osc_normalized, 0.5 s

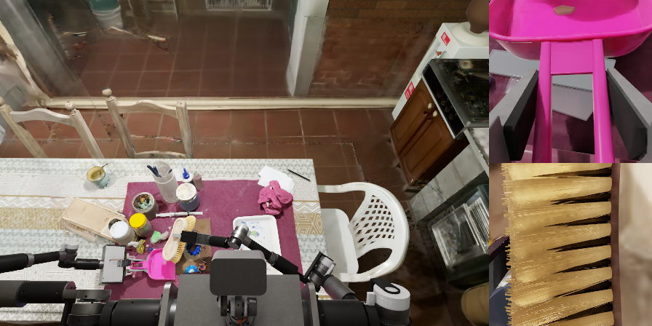R 354 260 129, 28 80 -52, -17 58 80, 66. L 253 441 43, 15 -76 -63, -99 -13 -7, 32. Camera -85 -9 1349, 56 0 -83, 0 -100 0

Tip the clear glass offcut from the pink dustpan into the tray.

[0.046, -0.159, 0.032, 0.000, 0.000, 0.000, -0.33, 0.000, 0.000, 0.000, 0.000, 0.000, 0.000, 0.47]
